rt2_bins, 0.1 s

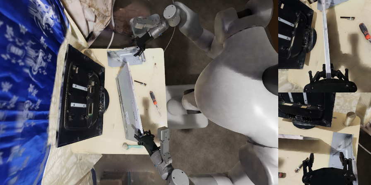R 360 -330 232, 77 25 -59, 29 -96 -3, 70. L 352 150 229, 42 -63 -65, -88 -12 -45, 12. Camera 355 61 839, -1 -20 -98, -100 7 0

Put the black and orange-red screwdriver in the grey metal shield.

0 128 128 128 128 128 128 0 131 129 130 128 131 128 255
